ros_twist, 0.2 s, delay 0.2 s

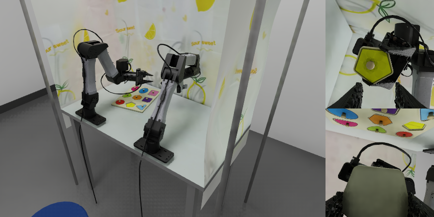R 382 -9 165, -26 85 -45, -93 -35 -13, 59. L 357 70 166, 49 -87 -5, 29 11 95, 34. Camera -633 -763 787, 67 51 -54, 60 -80 0

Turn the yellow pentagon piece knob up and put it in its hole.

right_twist: {linear: {x: -0.001, y: 0.000, z: -0.002}, angular: {x: 0.03, y: 0.03, z: 0.01}}
right_gripper: {position: 0.019}
left_twist: {linear: {x: 0.000, y: 0.000, z: 0.000}, angular: {x: 0.00, y: 0.00, z: 0.00}}
left_gripper: {position: 0.034}
